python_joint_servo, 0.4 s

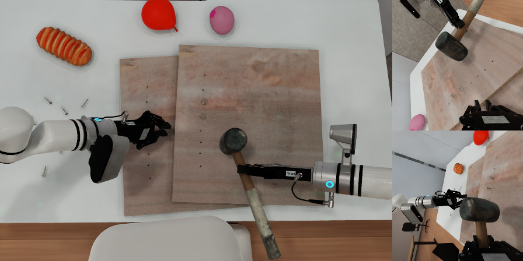R joints 8 79 45 64 -33 61 -56, 231 -139 121, 15 88 -44, 17 -46 -87, 24. L joints -42 -84 166 71 9 20 -6, 329 33 75, 19 -74 -65, -65 40 -64, 17. Camera 144 -11 881, 22 -3 -98, -2 -100 3
right.servo_j([0.138, 1.386, 0.789, 1.119, -0.573, 1.063, -0.974])
right.gripper.move(0.024)
left.servo_j([-0.733, -1.470, 2.904, 1.234, 0.152, 0.346, -0.098])
left.gripper.move(0.017)

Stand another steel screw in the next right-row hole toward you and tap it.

right.gripper.move(0.000)
left.servo_j([-0.795, -1.326, 2.918, 1.251, 0.492, 0.500, 0.369])
left.gripper.move(0.010)
